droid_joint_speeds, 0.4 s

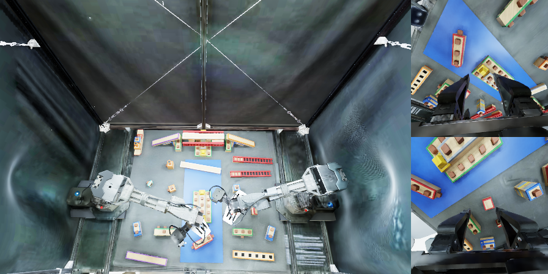R joints 11 -1 30 -4 54 45, -61 -137 97, 4 12 -99, 86 -52 -3, 53. L joints -16 22 -7 0 73 118, -120 17 115, -1 -3 -100, 71 71 -3, 52. Camera -248 -11 1233, 45 0 -89, 1 -100 1

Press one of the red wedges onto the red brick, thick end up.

[0.00, -0.10, 0.35, -0.05, -0.37, -0.58, 0.20, -0.20, 0.38, -0.34, 0.00, 0.02, 0.32, 0.21]
